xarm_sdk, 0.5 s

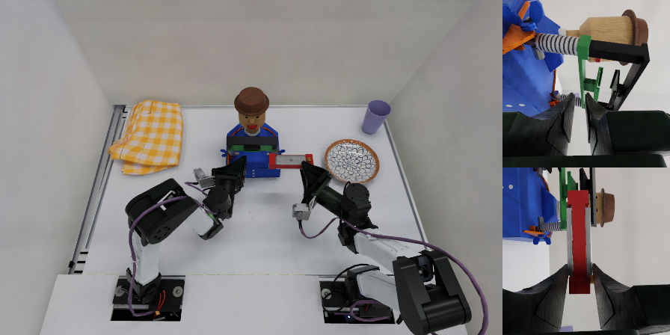R 319 -153 190, 64 77 -3, 4 0 100, 31. L 382 35 141, 99 -9 5, -5 0 100, 17. Camera -139 -17 935, 53 2 -85, 1 -100 -2
right.set_servo_cartesian([318.7, -152.5, 189.7, 91.6, -1.9, 140.3])
right.set_gripper_position(277)
left.set_servo_cartesian([382.2, 35.4, 141.5, 87.2, -0.2, 84.9])
left.set_gripper_position(146)

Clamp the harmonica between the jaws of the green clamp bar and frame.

right.set_gripper_position(0)
left.set_servo_cartesian([403.5, 33.5, 141.2, 86.8, -0.7, 84.3])
left.set_gripper_position(151)
